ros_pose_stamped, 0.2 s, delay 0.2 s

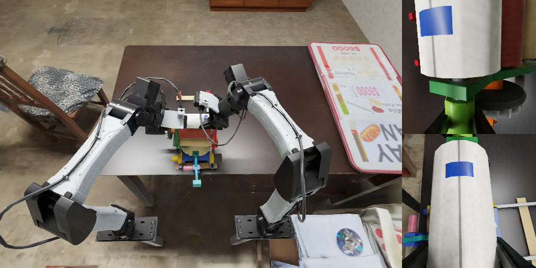R 320 -25 233, 5 70 -72, 100 -3 5, 50. L 323 101 231, 48 -29 -82, -86 3 -51, 20. Camera -98 -2 843, 51 -2 -86, -2 -100 2
right_pose: {position: {x: 0.3201, y: -0.0251, z: 0.2334}, orientation: {x: -0.658, y: -0.652, z: -0.285, w: 0.246}}
right_gripper: {position: 0.0497}
left_pose: {position: {x: 0.3233, y: 0.1012, z: 0.2312}, orientation: {x: -0.637, y: 0.712, z: -0.283, w: 0.086}}
left_gripper: {position: 0.0196}

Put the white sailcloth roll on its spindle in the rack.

right_pose: {position: {x: 0.3212, y: -0.0234, z: 0.2338}, orientation: {x: -0.654, y: -0.654, z: -0.288, w: 0.247}}
right_gripper: {position: 0.0077}
left_pose: {position: {x: 0.3272, y: 0.0952, z: 0.2319}, orientation: {x: -0.638, y: 0.709, z: -0.286, w: 0.086}}
left_gripper: {position: 0.0000}
